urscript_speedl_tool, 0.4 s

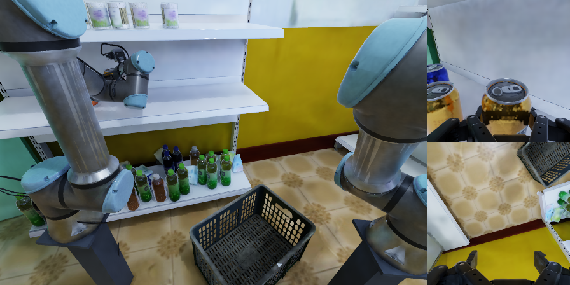R 623 157 670, 4 87 49, -99 -1 10, 88. L -455 273 892, -71 39 59, 64 1 77, 67. Camera 1086, 0 57 82, 100 0 0

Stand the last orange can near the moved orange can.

speedl(in_tool([0.000, 0.000, 0.000, 0.00, 0.00, 0.00]), a=5) # right
rq_move(0) # right
speedl(in_tool([-0.050, 0.000, 0.021, 0.00, 0.00, 0.00]), a=5) # left
rq_move(179) # left
